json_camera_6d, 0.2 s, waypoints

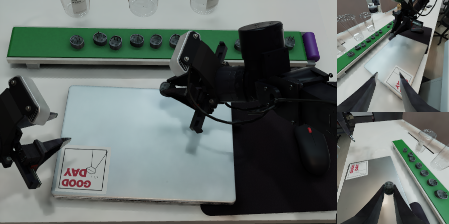R 6 -44 722, -83 0 55, 32 -82 47, 23. L -175 27 646, 68 -14 72, 55 75 -37, 48. Camera 724, 5 -48 -87
{"right": {"position": [0.006, -0.044, 0.722], "rotation": [-0.453, -0.567, -0.688, 0.316, -0.823, 0.471], "gripper": 0.023}, "left": {"position": [-0.175, 0.027, 0.646], "rotation": [0.485, -0.646, -0.589, 0.547, 0.750, -0.372], "gripper": 0.048}}

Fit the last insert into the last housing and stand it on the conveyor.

{"right": {"position": [0.049, -0.093, 0.767], "rotation": [-0.387, -0.698, -0.602, 0.584, -0.691, 0.425], "gripper": 0.000}, "left": {"position": [-0.201, 0.023, 0.642], "rotation": [0.403, -0.721, -0.564, 0.711, 0.635, -0.304], "gripper": 0.050}}
